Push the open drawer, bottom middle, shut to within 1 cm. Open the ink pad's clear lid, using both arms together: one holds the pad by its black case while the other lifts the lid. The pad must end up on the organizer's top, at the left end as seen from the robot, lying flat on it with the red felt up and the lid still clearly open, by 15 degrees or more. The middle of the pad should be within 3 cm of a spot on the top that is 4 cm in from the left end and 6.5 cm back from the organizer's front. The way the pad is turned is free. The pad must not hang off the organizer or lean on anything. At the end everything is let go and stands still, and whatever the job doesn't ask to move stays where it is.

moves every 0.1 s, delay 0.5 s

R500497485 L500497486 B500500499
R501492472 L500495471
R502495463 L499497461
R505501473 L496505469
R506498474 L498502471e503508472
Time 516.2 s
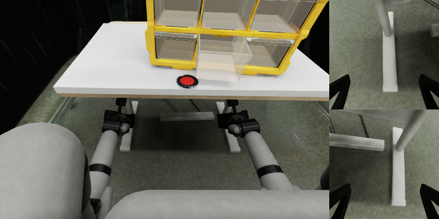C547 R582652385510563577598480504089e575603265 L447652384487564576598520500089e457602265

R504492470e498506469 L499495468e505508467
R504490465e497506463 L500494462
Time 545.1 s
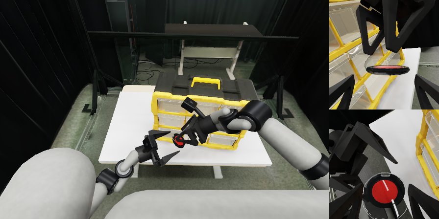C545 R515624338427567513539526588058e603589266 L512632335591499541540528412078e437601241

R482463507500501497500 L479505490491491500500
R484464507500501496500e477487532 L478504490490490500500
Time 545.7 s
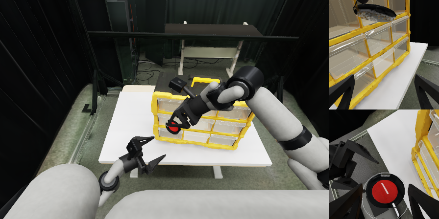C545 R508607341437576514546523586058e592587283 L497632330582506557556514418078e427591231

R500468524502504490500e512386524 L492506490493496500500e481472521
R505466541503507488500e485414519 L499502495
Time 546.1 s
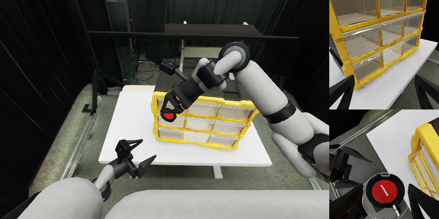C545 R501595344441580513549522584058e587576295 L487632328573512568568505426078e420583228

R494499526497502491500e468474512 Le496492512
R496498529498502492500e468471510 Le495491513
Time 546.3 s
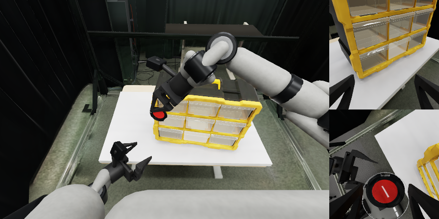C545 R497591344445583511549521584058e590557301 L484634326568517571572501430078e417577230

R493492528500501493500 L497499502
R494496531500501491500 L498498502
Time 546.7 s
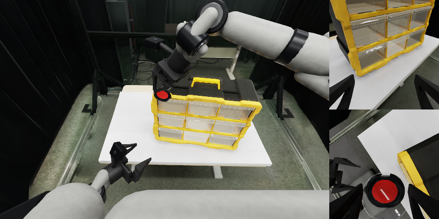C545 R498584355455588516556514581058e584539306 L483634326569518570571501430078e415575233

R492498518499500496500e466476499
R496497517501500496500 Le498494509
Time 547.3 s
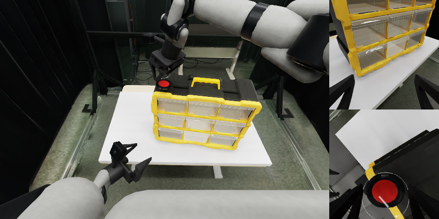C545 R498587374472595514564507577058e563528310 L484634326569517571572499431078e414573236

R499502506e488491496
R499502505e487491496
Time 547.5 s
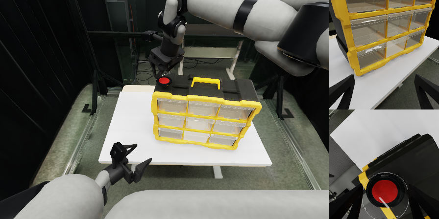C545 R498587378476596515565504576058e556525310 L484634325569517571572498431078e414572237

R496498505
R494499505500499500500
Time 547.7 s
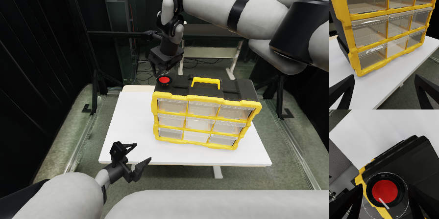C545 R498587380477596515565504576058e553524310 L483634326569517571572500430078e413572238

R496500503
R496498501
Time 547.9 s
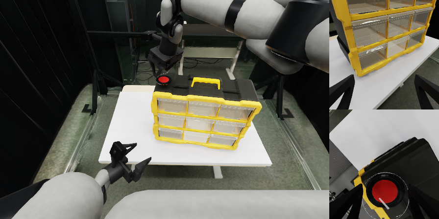C545 R498588381477596515565504576058e551524310 L483634326569517571572499431078e413572238

R496497500
R498496500
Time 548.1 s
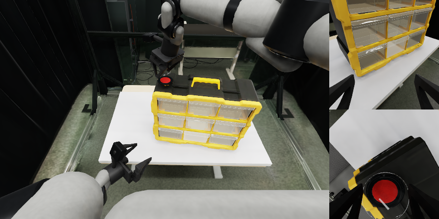C545 R499589382478596515565503576058e549522309 L484634326569517571572499431078e413572238

R497496500
R497497500
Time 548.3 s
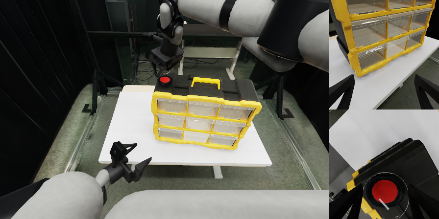C545 R498590383478597515565503576058e547522309 L484633326569517571572499430078e413572238

R497497500
R499498500
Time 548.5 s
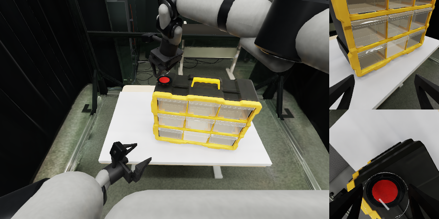C545 R498590383478597515565503576058e546522309 L484634326569517571572499430078e413572238

hold
hold
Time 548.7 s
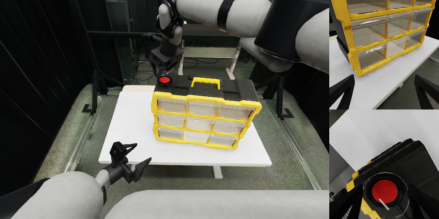C545 R498590384478597515565503576058e546522308 L484634326569517571572499430078e413572238

hold
R499502500
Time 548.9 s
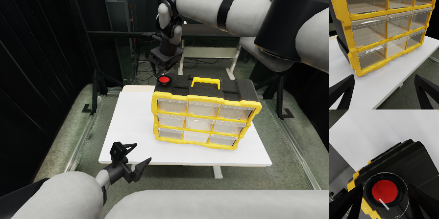C545 R498589383478596515565503576058e546522308 L484634326569517571572499430078e413572238

R499505500
R501506500
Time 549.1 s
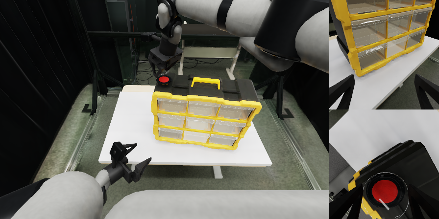C545 R497589384478596515565503576058e546522308 L484634326569517571572499430078e413572238

R500507499
R501509500
R501508500
R501506499
R501506499
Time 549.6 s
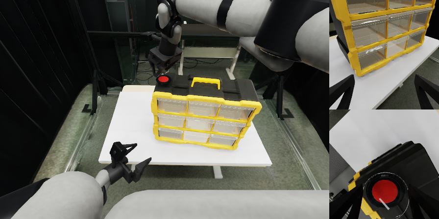C545 R497589384477596515565503576058e546522308 L484634326569517571572499430078e413572238

R501507499
R500506499
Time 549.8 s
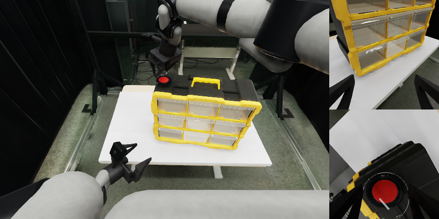C545 R497590384478596515565503576058e546522309 L484634326569517571572499430078e413572238

R500506499
R501506499
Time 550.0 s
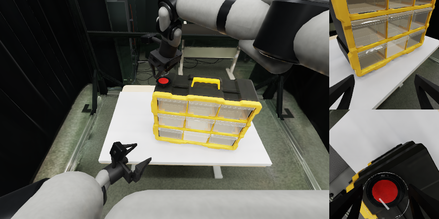C545 R497591384477596515565503576058e546523309 L484634326569517571572499430078e413572238

R502506499
R501506499
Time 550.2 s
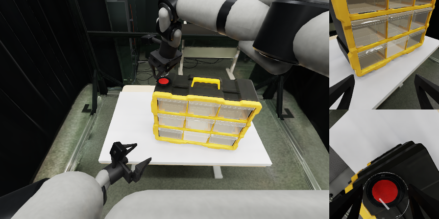C545 R497592384477596515565503576058e546523309 L484634326569517571572499430078e413572238

R501507499
R502508499
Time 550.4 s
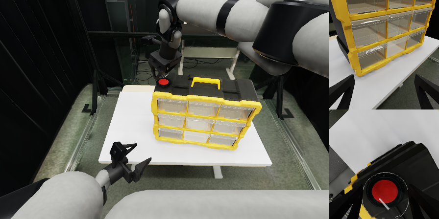C545 R497593384477596515565503576058e547524309 L484634326569517571572499430078e413572238

R500500500500500500500
hold
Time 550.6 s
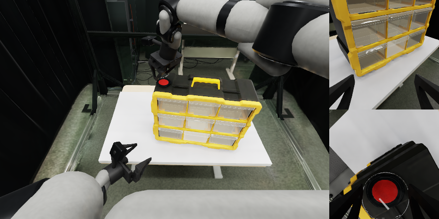C545 R497593384477596515565503576058e547524309 L484634326569517571572499430078e413572238

hold
hold
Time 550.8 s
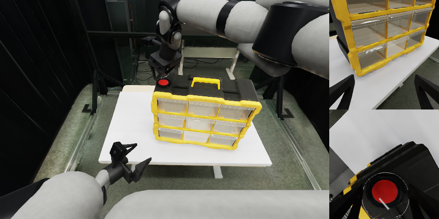C545 R497593384477596515565503576058e547524309 L484634326569517571572499430078e413572238

R500502500500500500519
R500501500500500500519
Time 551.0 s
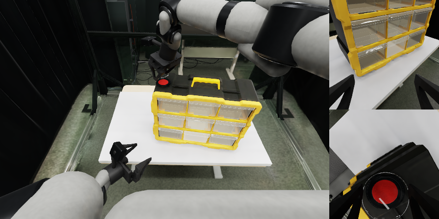C545 R497594384477596516565503576058e547524309 L484634326569517571572499430078e413572238

R500500500500500500513
hold
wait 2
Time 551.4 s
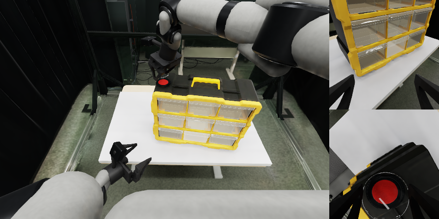C545 R497594384477596516565503576060e547524309 L484634326569517571572499430078e413572238

hold
R502491498
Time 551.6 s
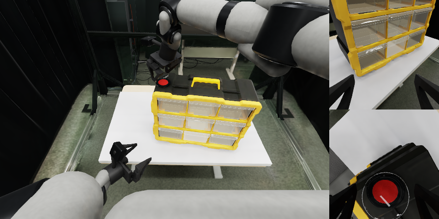C545 R497593385477596516565503576074e547524309 L484634326569517571572499430078e413572238

R504482497
R505476494
R510472496
R510471490501501499505
R507469484501501499505
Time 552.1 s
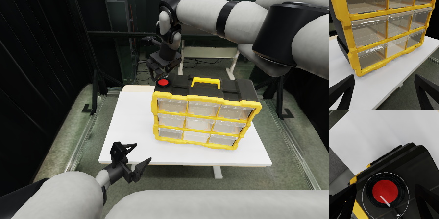C545 R496594384476596515565504576075e547524309 L484634326569517571572499430078e413572238

R506466478501501499504
R507465475
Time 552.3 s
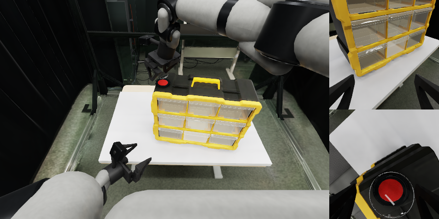C545 R495591382475596514563505577075e548523309 L484634326569517571572499430078e413572238

R506476486e512481491
R506489499e502487494
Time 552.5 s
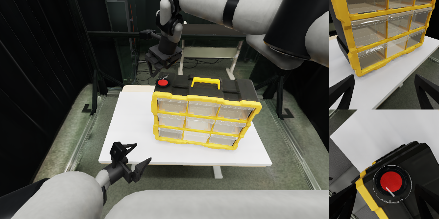C545 R496586381475596514564505577076e551521308 L484634326569517571572499430078e413572238

R504498502
R501498500
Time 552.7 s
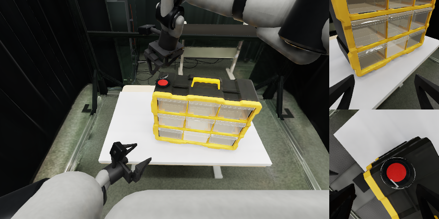C545 R497580376476596514564505577079e555518308 L484634326569517571572499430078e413572238

R501498500
R502499501
